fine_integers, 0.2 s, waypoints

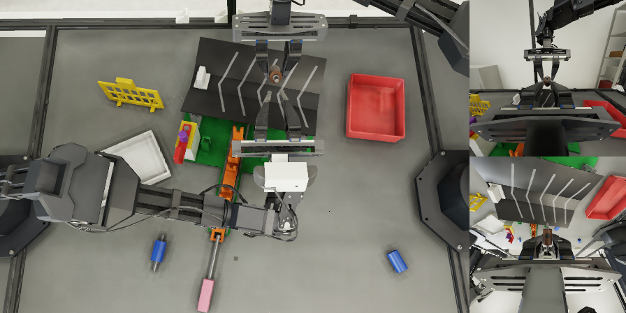R 200 -73 174, -41 0 -91, -1 -100 0, 20. L 143 -71 184, 98 0 22, 0 -100 0, 20. Camera -146 -1 780, 30 0 -95, -1 -100 0
19979,-7340,17381,30696,-149,-6661,2003,14278,-7110,18357,-19620,72,-24525,2047

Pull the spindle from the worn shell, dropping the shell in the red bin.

19969,-7343,17360,30682,-158,-6675,0,15393,-7218,18876,-19660,95,-24538,2016
